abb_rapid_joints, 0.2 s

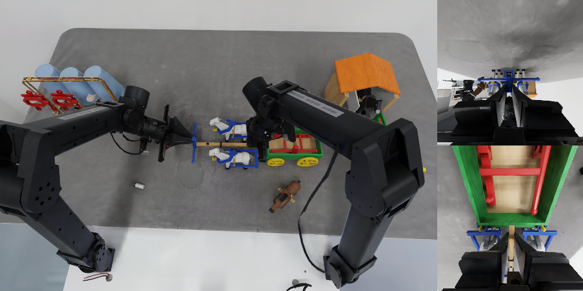R joints 30 113 83 -54 -8 120, 328 -90 48, 0 17 -99, -100 -1 0, 10. L joints -11 105 61 -26 53 -111, 325 89 74, 1 -82 -58, 100 1 1, 11. Camera 3 -16 717, 43 3 -90, 3 -100 -2
T_ROB_R: MoveAbsJ [30.2,112.5,83.0,-53.9,-8.2,119.7], vmax, fine, tool0;
T_ROB_R: g_MoveTo 9.7;
T_ROB_L: MoveAbsJ [-11.1,105.5,60.7,-26.4,52.9,-110.9], vmax, fine, tool0;
T_ROB_L: g_MoveTo 11.4;

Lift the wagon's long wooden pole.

T_ROB_R: g_MoveTo 0.0;
T_ROB_L: MoveAbsJ [-12.3,105.6,60.5,-24.6,52.9,-112.9], vmax, fine, tool0;
T_ROB_L: g_MoveTo 0.0;
